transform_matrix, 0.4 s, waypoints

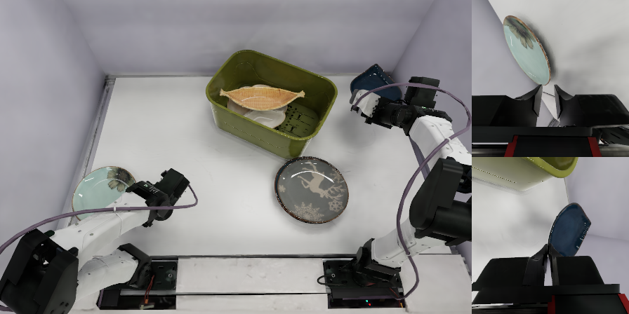R 447 -387 157, 72 26 -65, 70 -32 64, 5. L 166 341 58, 39 54 -75, -39 -64 -66, 28. Camera -108 43 854, 49 0 -87, -1 -100 0
right matrix: 0.038 0.698 0.715 0.447 0.913 -0.316 0.260 -0.387 0.407 0.643 -0.649 0.157; gripper: 0.005
left matrix: 0.836 -0.391 0.386 0.166 -0.548 -0.639 0.540 0.341 0.035 -0.663 -0.748 0.058; gripper: 0.028

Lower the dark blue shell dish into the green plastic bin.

right matrix: 0.040 0.694 0.719 0.447 0.914 -0.317 0.255 -0.387 0.404 0.647 -0.647 0.159; gripper: 0.000
left matrix: 0.829 -0.413 0.378 0.164 -0.560 -0.608 0.563 0.346 -0.003 -0.678 -0.735 0.059; gripper: 0.029
